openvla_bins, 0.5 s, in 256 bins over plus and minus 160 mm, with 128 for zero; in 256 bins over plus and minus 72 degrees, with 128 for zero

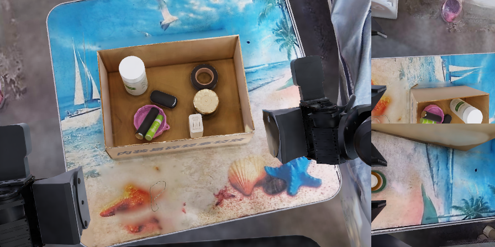R 217 -14 985, -8 -15 99, 98 -20 5, 45. L -230 107 807, -5 -15 99, 99 -13 3, 64. Camera 985, 0 -27 -96

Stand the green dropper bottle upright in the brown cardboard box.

128 127 123 128 128 128 0 128 128 128 128 128 128 158
